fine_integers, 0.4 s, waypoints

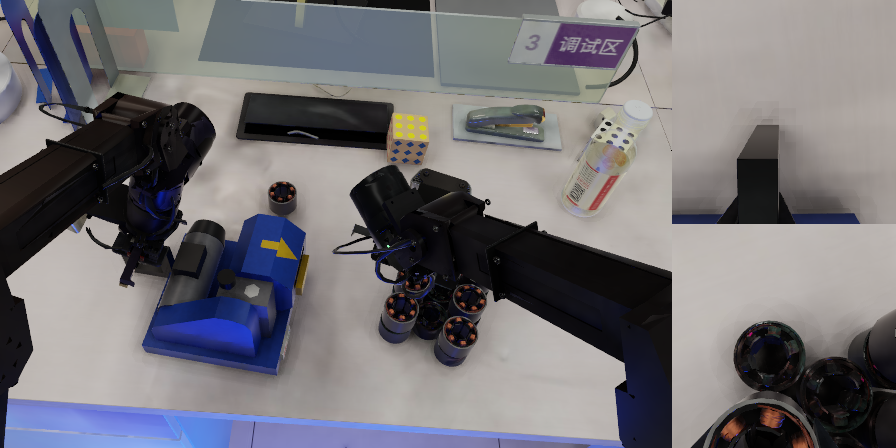R 416 -156 61, 50 -25 -83, -42 -91 2, 42. L 420 209 59, 6 30 -95, 98 -19 0, 14. Camera 3 -2 715, 58 -5 -82, -3 -100 4
41639,-15617,6139,28034,-6135,8550,4197,42039,20949,5893,-22568,-18545,-3593,1412

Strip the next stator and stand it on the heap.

41409,-15303,5340,28056,-6165,8530,5622,41633,19974,5554,-22808,-18610,-3031,0
